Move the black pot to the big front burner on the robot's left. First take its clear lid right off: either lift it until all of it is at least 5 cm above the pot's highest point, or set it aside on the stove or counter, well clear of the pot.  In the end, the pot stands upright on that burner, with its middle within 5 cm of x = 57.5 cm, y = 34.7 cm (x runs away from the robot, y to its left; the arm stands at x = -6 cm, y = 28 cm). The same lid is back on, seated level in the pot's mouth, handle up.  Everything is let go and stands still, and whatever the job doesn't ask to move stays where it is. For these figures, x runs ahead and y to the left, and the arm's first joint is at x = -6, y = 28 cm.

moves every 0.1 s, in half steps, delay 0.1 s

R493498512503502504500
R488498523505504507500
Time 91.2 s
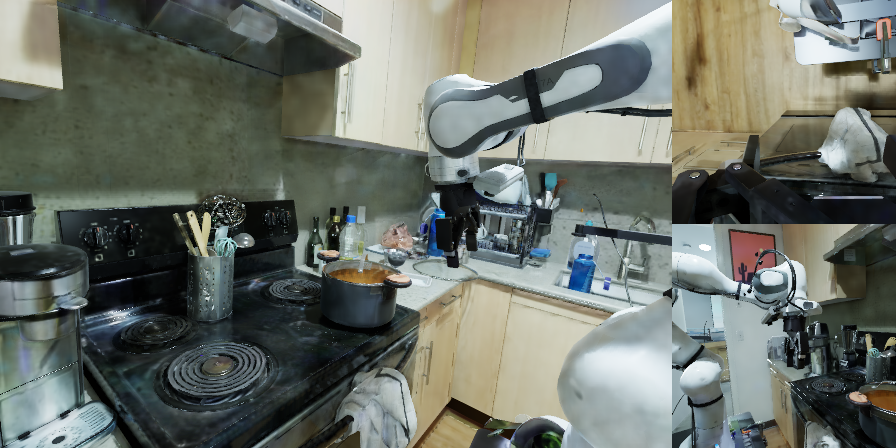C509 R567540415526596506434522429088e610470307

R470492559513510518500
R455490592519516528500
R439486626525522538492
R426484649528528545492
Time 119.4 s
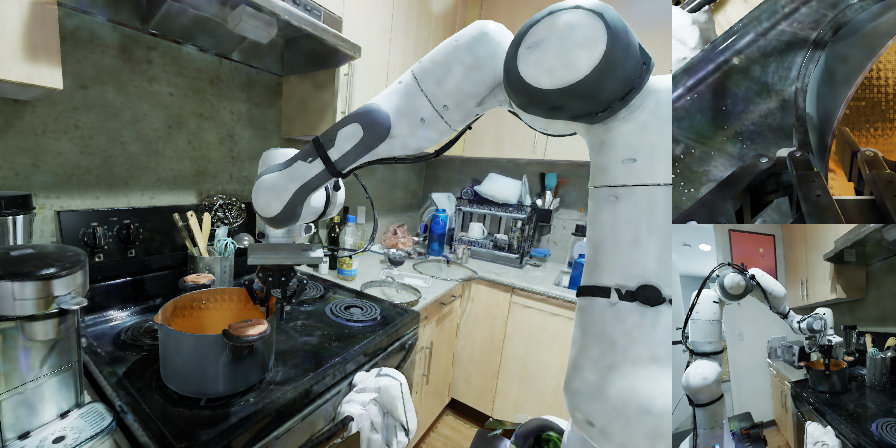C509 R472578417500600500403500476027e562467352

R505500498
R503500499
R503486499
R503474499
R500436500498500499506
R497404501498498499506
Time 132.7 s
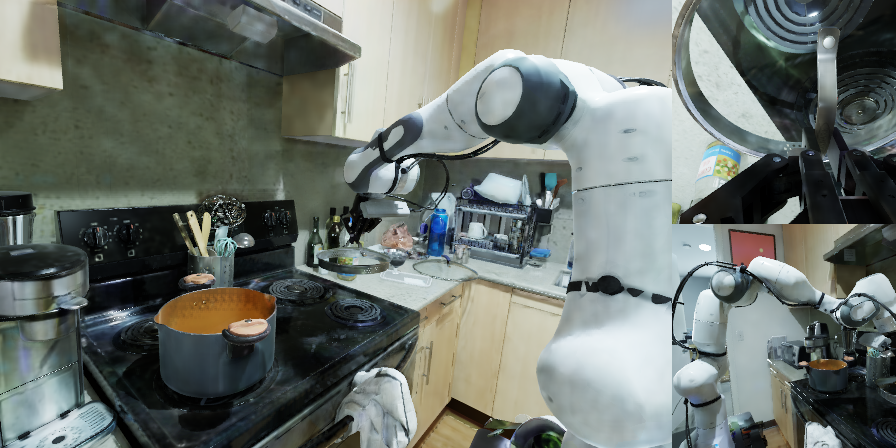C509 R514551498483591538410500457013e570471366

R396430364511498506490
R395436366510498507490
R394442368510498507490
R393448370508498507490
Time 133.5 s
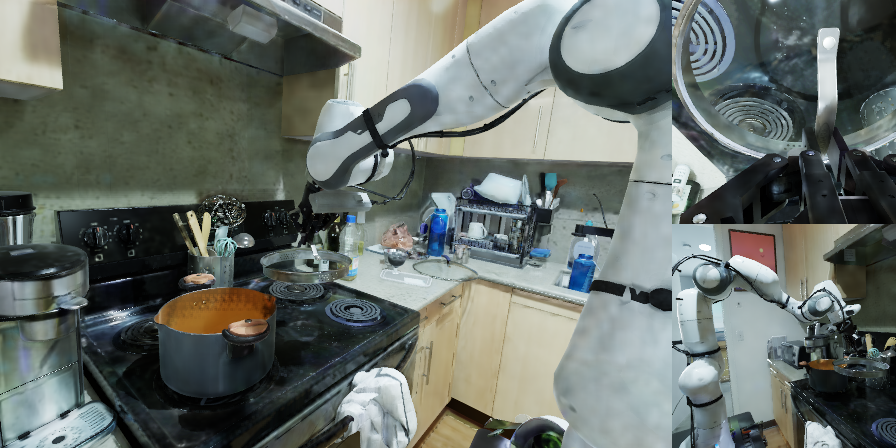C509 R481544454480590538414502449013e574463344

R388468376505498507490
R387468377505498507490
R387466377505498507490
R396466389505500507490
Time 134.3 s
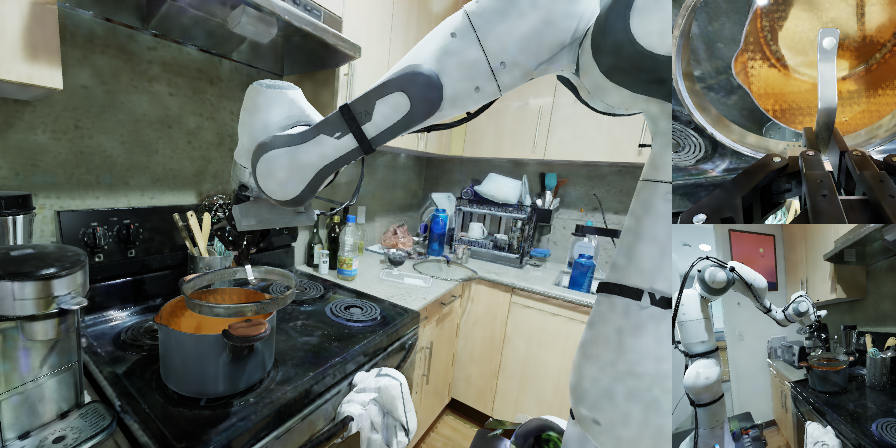C509 R453546414476590537418502442013e572463337

R445460488502504508490
R456460506501506507490
R461462513501506507490
R465462518501506507490
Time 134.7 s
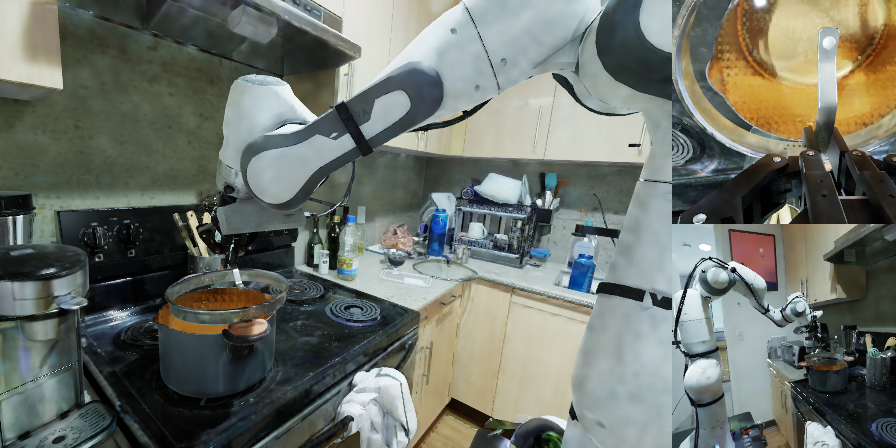C509 R449546408476590537419502442013e571463337

R466462516502506508490
R466460516502506508490
R466460516502506508490
R470462513501504507490
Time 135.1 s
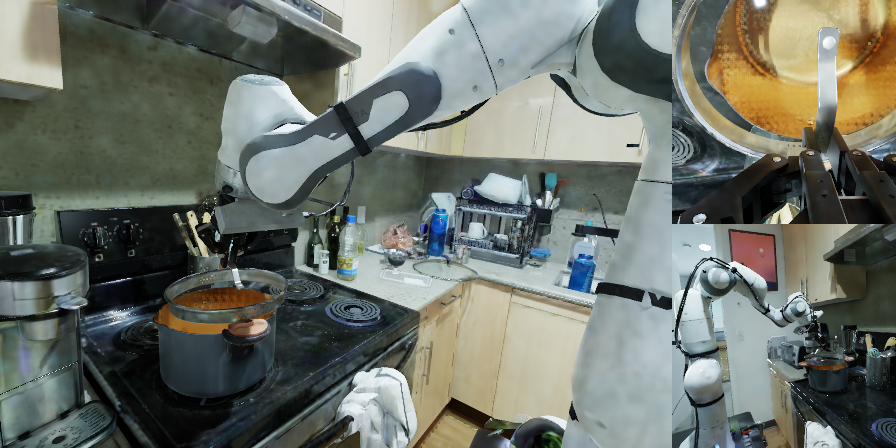C509 R449546409476589538418502443013e571463337

R475470512502502505490
R484480509
R493490505
hold
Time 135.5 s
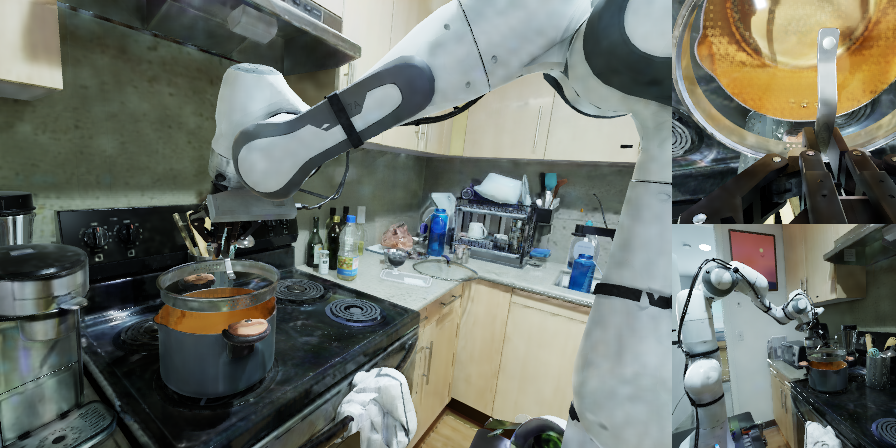C509 R445541410474589539417500444013e569463338

hold
R504502500
R505502498
R505500498
R504500497
R504500497
R505506498
R504512500
R504514500
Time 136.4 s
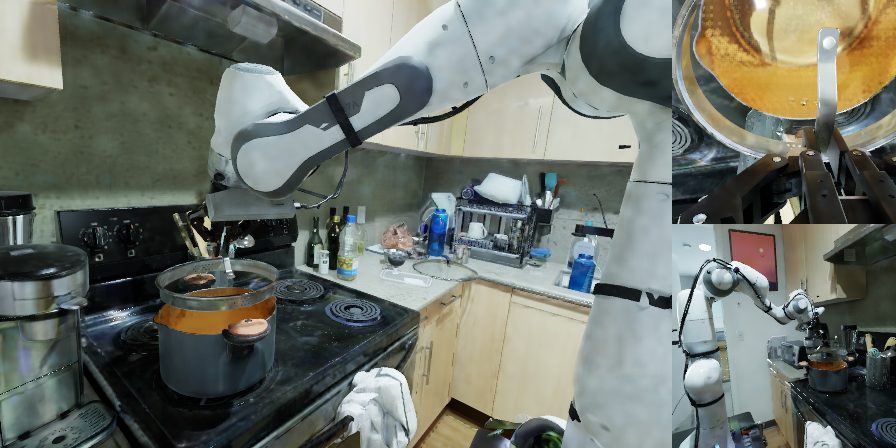C509 R445541411474589539417500444013e569463339

R504516500
R502518501
R499516502
R496518503
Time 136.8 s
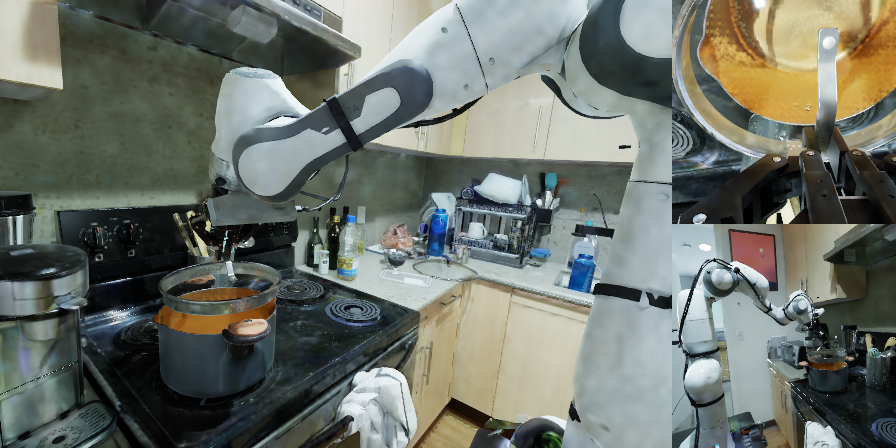C509 R446543411475589539417501444013e569463339

R496520503
R495516502
R494518503
R492518502499500506490
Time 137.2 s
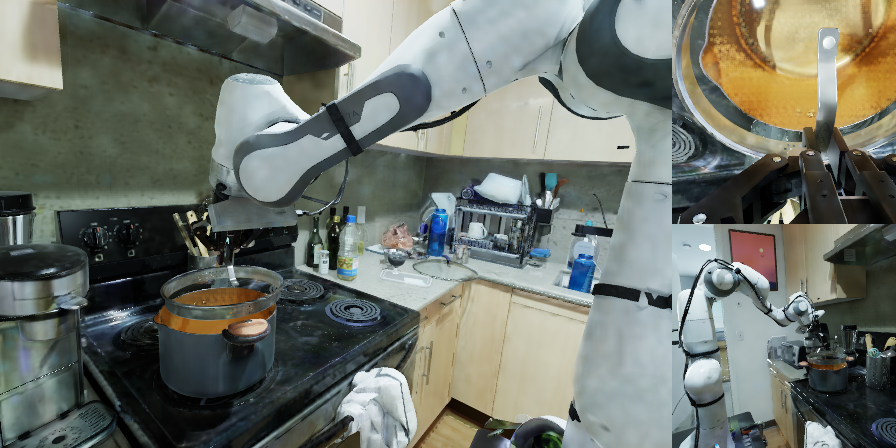C509 R446546411477589538417502444013e569463339

R492516502499500506490
R492516502501498507490
R490518501501498507490
R492516502501498507490
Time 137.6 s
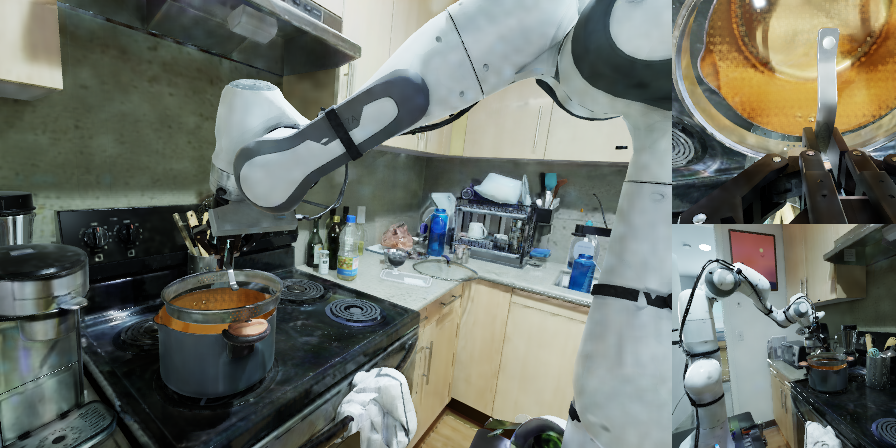C509 R446548411477589538417502444013e568464340

R493518501502498505490
R492520502
R492516502502498505490
R491518500501500507490
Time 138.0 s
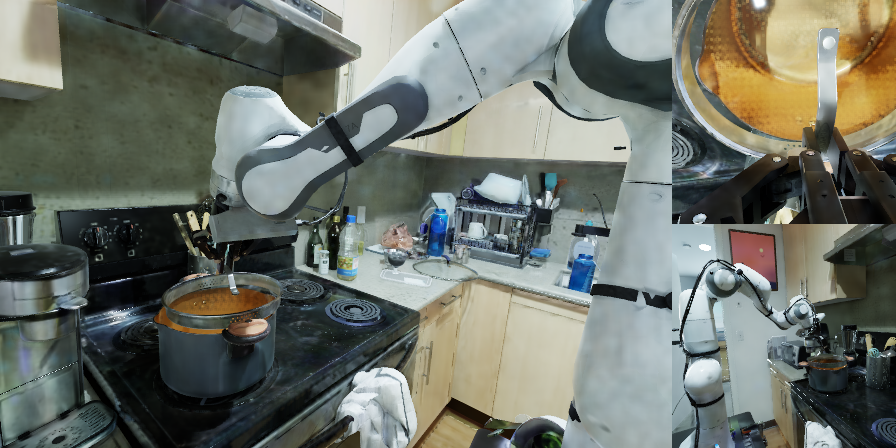C509 R447550411477589538417502444013e568464340

R491518500501500507490
R493516501501498507490
R493518501499498506490
R493518501499498506490
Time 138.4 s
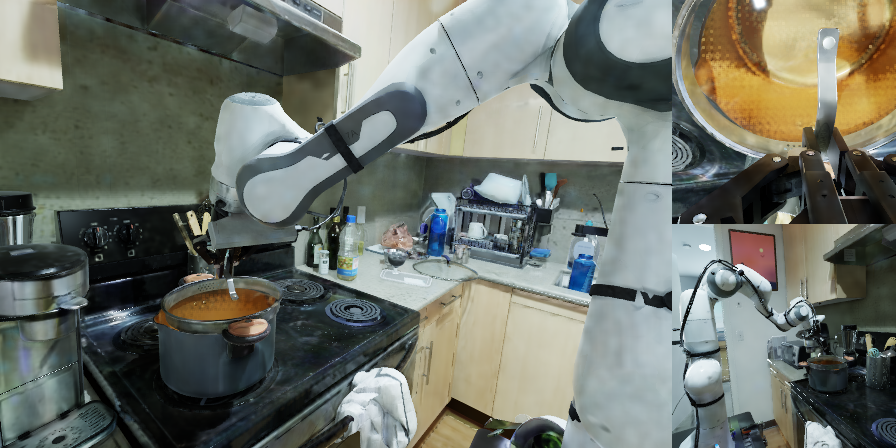C509 R446552411477589539417502444013e567464341

R492516502499498506490
R492518502501498507490
R492518502501498507490
R493516501502500505490
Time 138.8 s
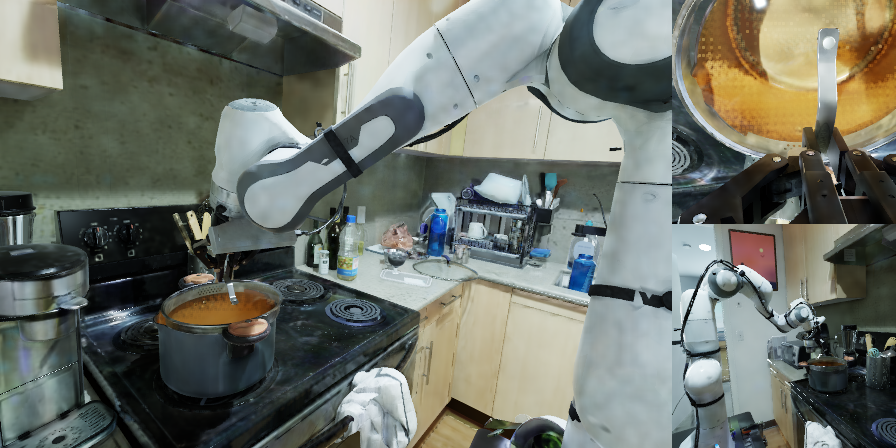C509 R446554411476589538417502444013e566464342

R493518501
R493518501501500507490
R492516498499498506490
R492518498499498506490
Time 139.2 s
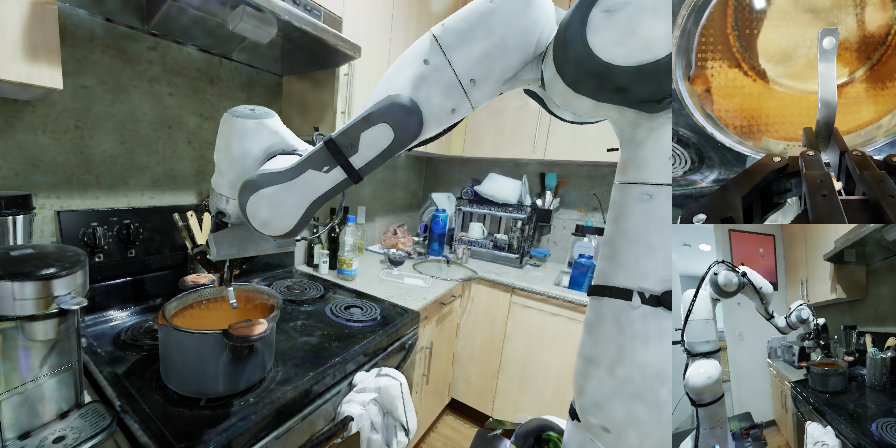C509 R446557411477589539417502445013e566464342

R493518501499498506490
R493516501501498507490
R493514501501498507490
R494514499502498505490
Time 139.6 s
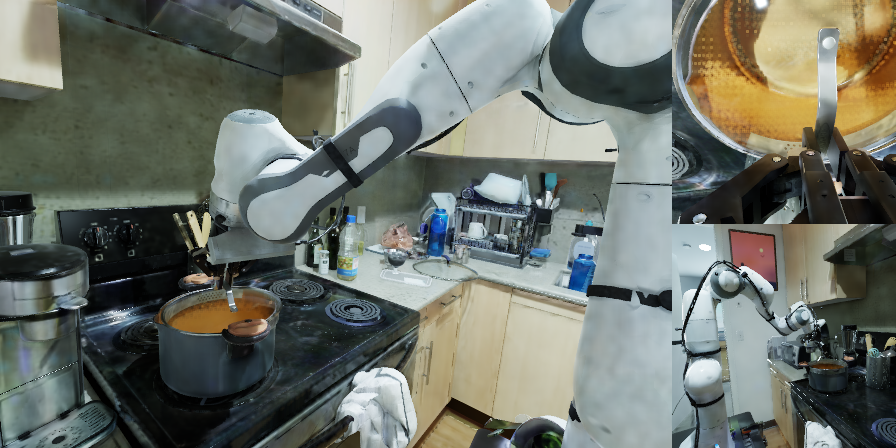C509 R446558411476589539417502444013e565465343

R496512500
R496512500
R494512499
R494512499
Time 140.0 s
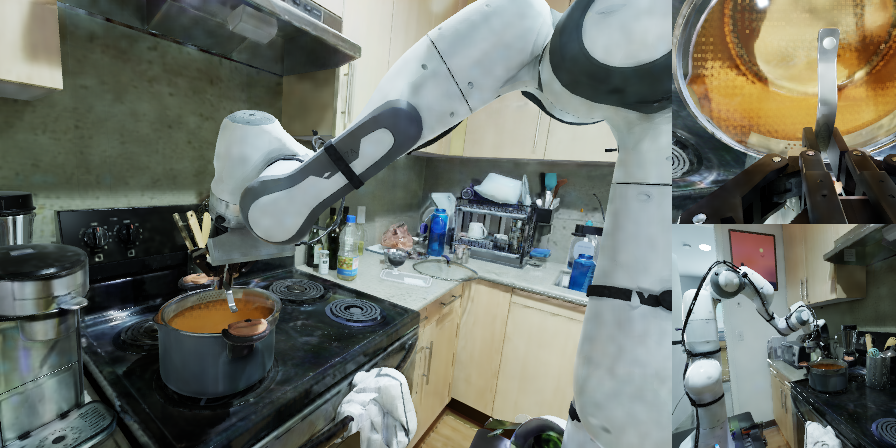C509 R446558411476589539417502444013e565465343

R496512500
R496510498
R498510499
R501510498
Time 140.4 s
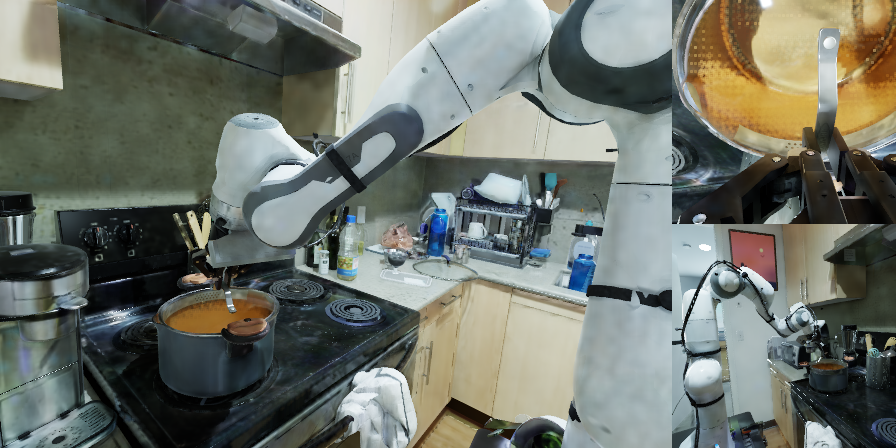C509 R445558411474588539417501444013e565465343

R501510498
R503504499496500498521
R504500497496502498521
R504500497496502498521
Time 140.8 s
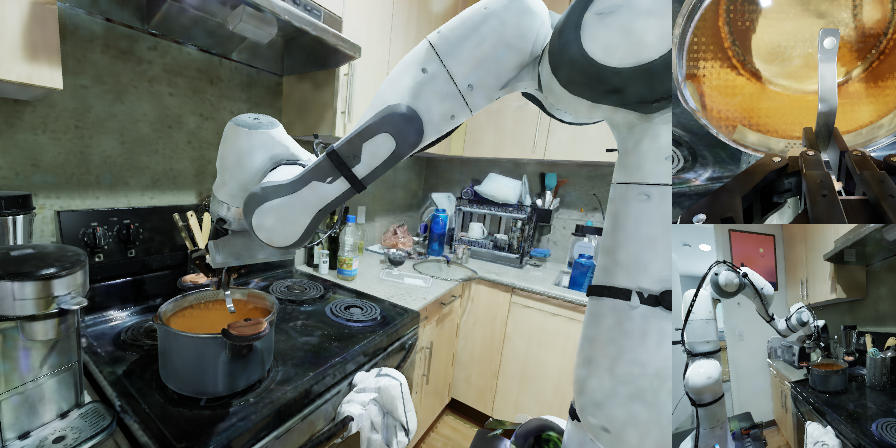C509 R445559411474588539417501443018e565465343

R504500497498500499512
R506488494498500499508
R508478489498500499505
R518452475498500499523
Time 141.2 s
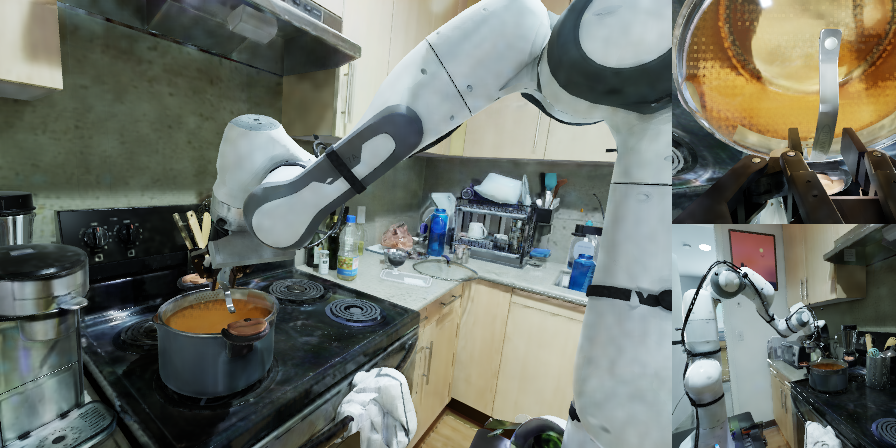C509 R445559412474588539417500444036e566465343

R527426462498500499519
R545400438496500498532
R566388420497500494524
R577394408497500494523
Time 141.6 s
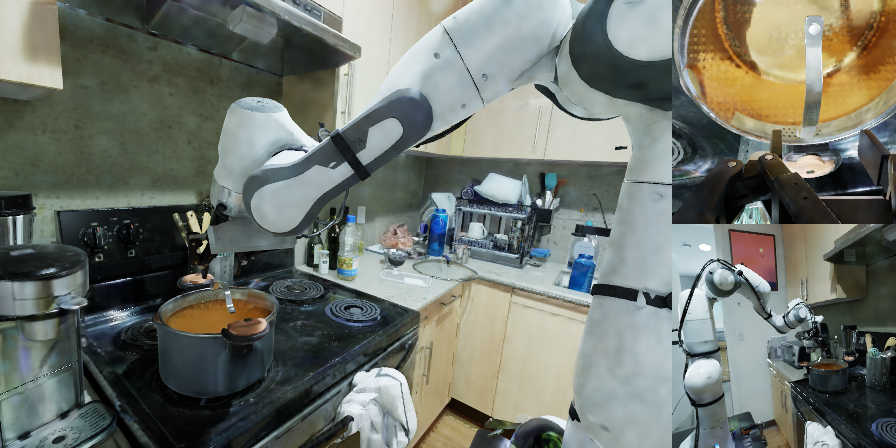C509 R445550409471587540417498444063e569463339

R582406403498500492514
R576428414498498492512
R569446426495498493505
R555466444495498493506
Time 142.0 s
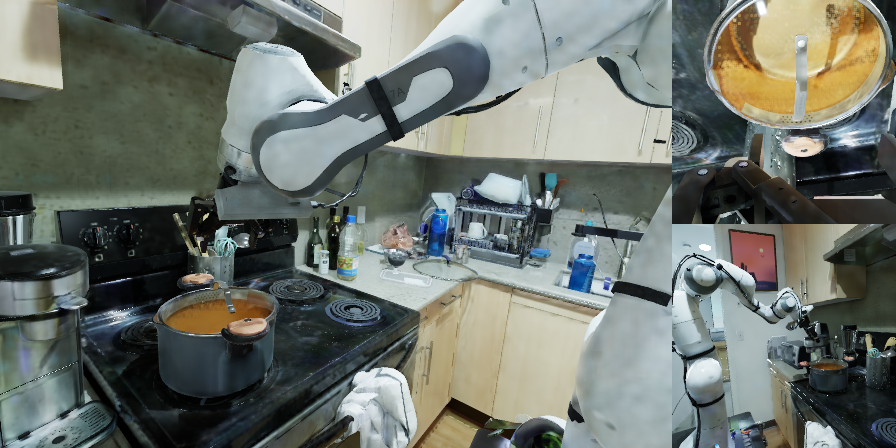C509 R452536398471587541417499444084e580462328

R544478456495498493500
R533490468493498492500
R526496473493498492500
R522500476493498492500
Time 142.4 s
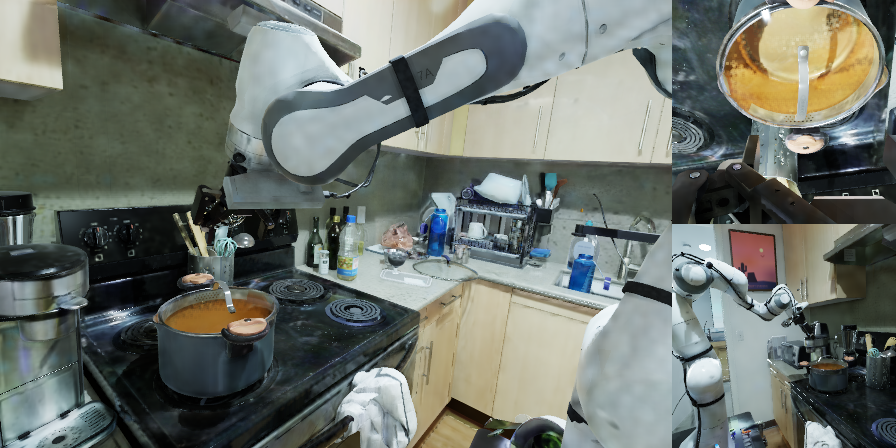C509 R456532395472587541417499445088e585462324

R520500476492496493500
R520498476492496493500
R519498478494496494500
R517496482496498495500
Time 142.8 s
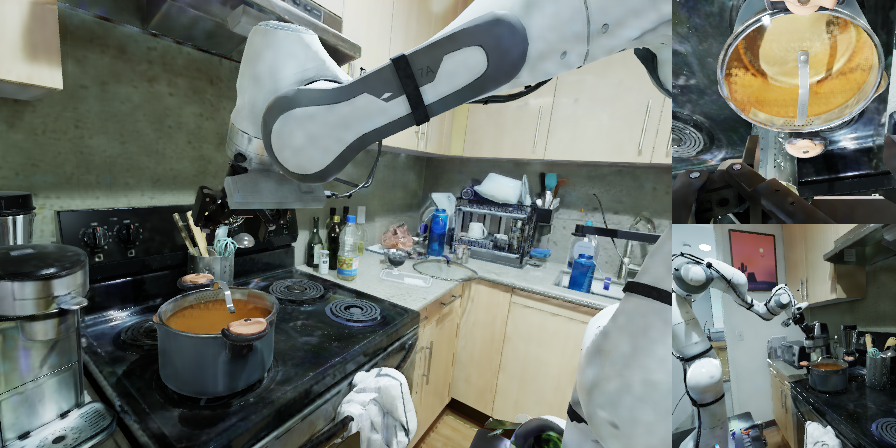C509 R457533394472587540417499444088e585462324

R513496489
R508498493
hold
hold
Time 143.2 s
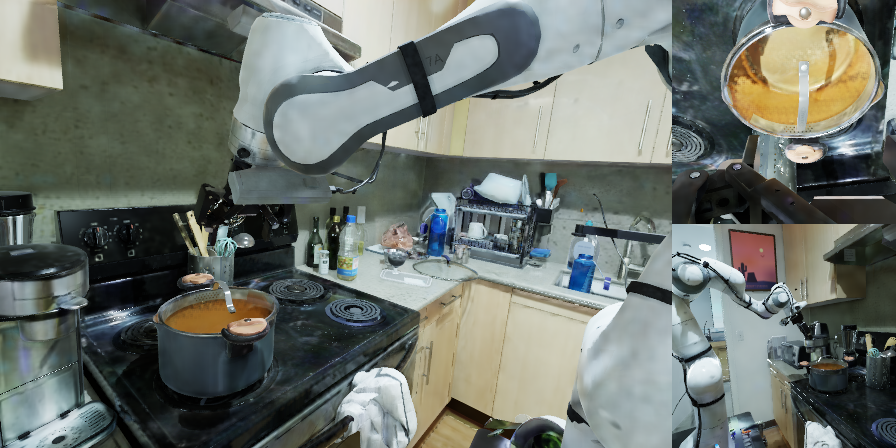C509 R459532391474588539417500444088e587462323

R498502504
R498502504
R496500503
R496500503
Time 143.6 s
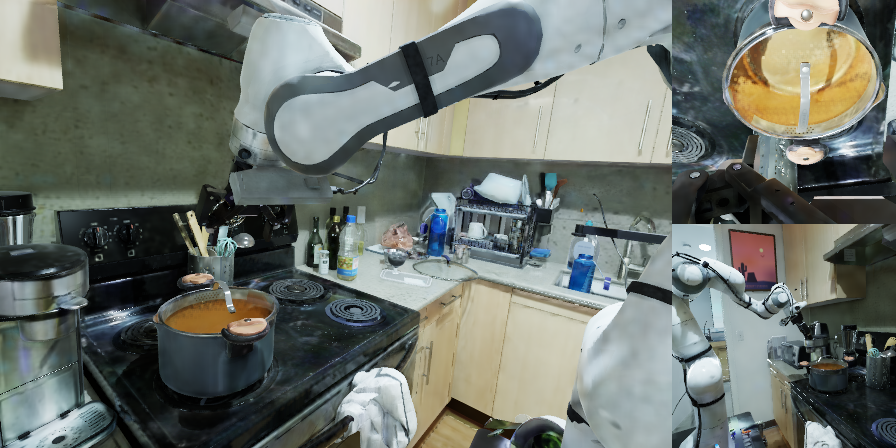C509 R459532391474589538417500444088e587462323

R495500502
R495500502
R496500500
R496500500
